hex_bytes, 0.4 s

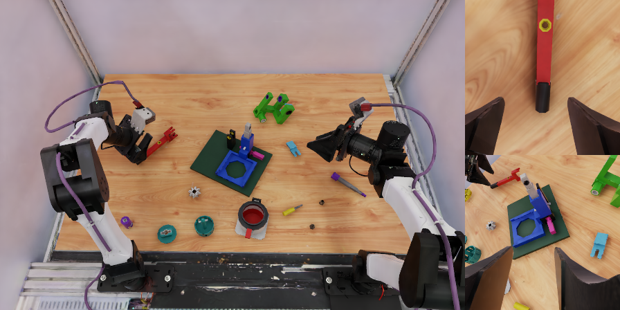R 213 740 491, -77 17 61, 62 40 67, 47. L -323 898 568, 37 84 40, 71 2 -70, 68. Camera 954, -2 86 52, 100 2 0

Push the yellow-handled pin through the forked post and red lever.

8008008008008008007548047FB7FA80A7F57F5381
